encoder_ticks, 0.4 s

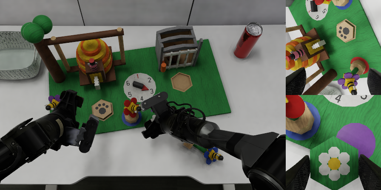R joints 45 106 -50 -26 14 34, 288 -49 54, 38 25 -89, 55 -83 0, 59. L joints -42 64 -46 25 48 56, 245 170 220, 55 -10 -83, -77 31 -55, 75. Camera -1 -8 889, 41 1 -91, 2 -100 0
2560,3253,1482,1756,2211,2436,59,1566,2774,1530,2328,2592,2684,75

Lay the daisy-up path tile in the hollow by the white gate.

2370,3350,1339,1684,2208,2510,18,1566,2774,1530,2328,2592,2684,76
